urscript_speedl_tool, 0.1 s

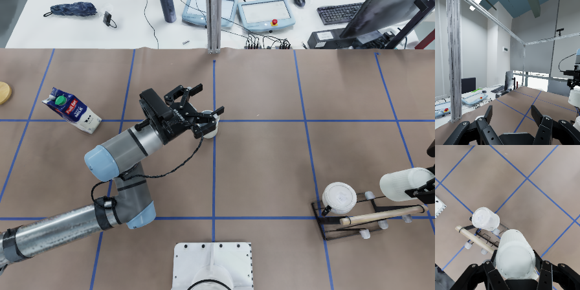R 533 542 95, 0 100 -1, 73 0 68, 78. L -10 459 304, 78 9 62, 63 -6 -78, 88. Camera 795, 1 94 35, 100 -1 0

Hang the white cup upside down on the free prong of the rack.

speedl(in_tool([-0.003, -0.003, 0.029, 0.00, 0.00, 0.00]), a=5) # right
rq_move(77) # right
speedl(in_tool([0.007, -0.018, -0.028, 0.24, -0.17, -0.11]), a=5) # left
rq_move(0) # left
